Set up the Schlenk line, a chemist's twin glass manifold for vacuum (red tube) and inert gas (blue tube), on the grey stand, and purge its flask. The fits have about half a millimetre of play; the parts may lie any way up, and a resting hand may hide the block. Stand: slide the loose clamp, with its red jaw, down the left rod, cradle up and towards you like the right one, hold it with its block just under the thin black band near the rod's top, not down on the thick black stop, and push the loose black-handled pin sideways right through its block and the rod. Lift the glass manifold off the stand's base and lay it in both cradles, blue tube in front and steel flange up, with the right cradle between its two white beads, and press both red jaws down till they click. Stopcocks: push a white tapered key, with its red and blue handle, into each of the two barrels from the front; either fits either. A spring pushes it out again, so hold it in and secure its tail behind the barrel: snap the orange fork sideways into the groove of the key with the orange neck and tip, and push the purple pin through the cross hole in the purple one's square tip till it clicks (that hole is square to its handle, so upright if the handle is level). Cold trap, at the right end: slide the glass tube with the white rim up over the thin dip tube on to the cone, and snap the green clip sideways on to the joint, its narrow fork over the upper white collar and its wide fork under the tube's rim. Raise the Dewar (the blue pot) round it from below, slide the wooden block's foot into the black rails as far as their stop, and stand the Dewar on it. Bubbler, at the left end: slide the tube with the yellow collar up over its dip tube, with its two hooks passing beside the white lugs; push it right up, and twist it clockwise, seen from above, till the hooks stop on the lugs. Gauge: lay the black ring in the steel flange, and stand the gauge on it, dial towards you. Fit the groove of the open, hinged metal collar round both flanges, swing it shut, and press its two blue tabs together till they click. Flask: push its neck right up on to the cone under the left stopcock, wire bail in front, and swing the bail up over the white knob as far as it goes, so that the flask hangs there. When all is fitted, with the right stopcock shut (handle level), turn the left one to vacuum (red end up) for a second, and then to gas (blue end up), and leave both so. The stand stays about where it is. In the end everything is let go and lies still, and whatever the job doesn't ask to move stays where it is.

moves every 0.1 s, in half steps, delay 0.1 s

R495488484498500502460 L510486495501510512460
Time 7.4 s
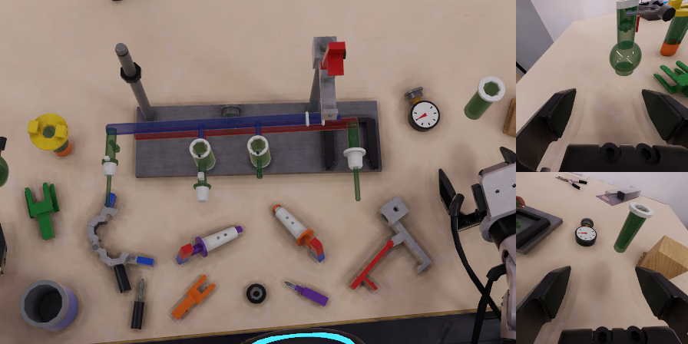C573 R571723320479541589593481530082e573702234 L403725300492530595599516504082e440698229

R493474465496500504460 L521474490504522522460
R485452437489498507463 L533460485505534537463
R478436418487498509482 L539452483507540543482
R469436409481494509493 L546450480508546547494
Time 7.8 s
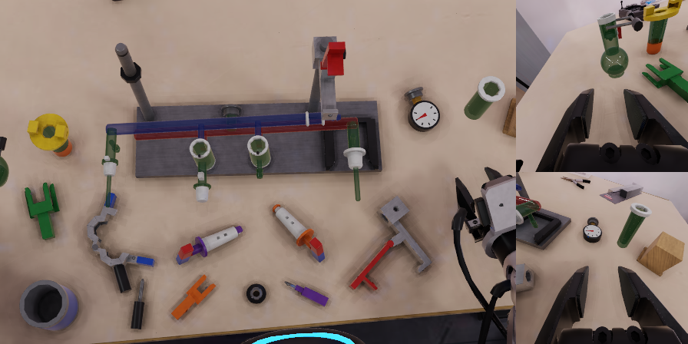C573 R569718310477546586594486532031e575700228 L407720297503528596594533488031e439697225

R463442411477490508500 L548448480508550549500
R455464412466482501500 L548452476508550551500
R447484408454476496500 L546458474506550553500
R450518428451472488500 L546464474504550550500
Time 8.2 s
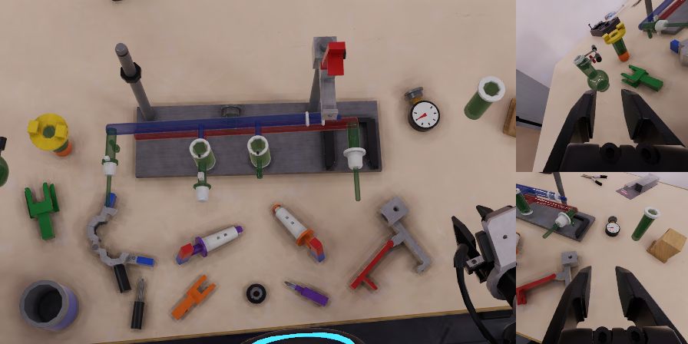C573 R561709295469560574590494543030e579695224 L416712294525528593572559463031e437693222

R454542448449474484500 L546468474502550550500
R464558473455478480500 L542476471500548550500
R469566482459482481500e515476559 L544478471500550550500
R485556487469490485500e513476537 L544480471502550550500
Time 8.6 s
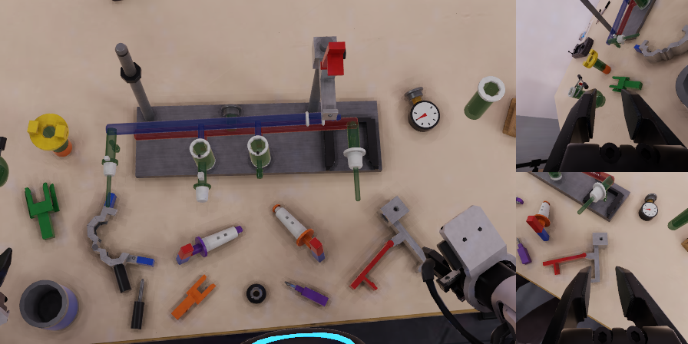C573 R553716290467579552581495558030e583691232 L424707289543538582536576446031e434689221

R491538489479494492500 L545486469500550550500
R496518494490498497500 L540490471500546548500
R500510498 L538492473498544546500
R504504500 L538498473498544546500
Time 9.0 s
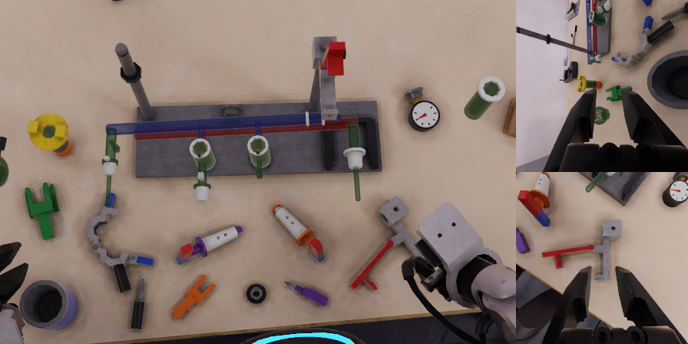C573 R552720288468584544579498562030e584688236 L431705285551551569499580441031e432685221

R504504500e510478497 L540500473498546548500
R506502500e512474495 L540504473498548550500
L538506473498548552500
L538512473498548552500
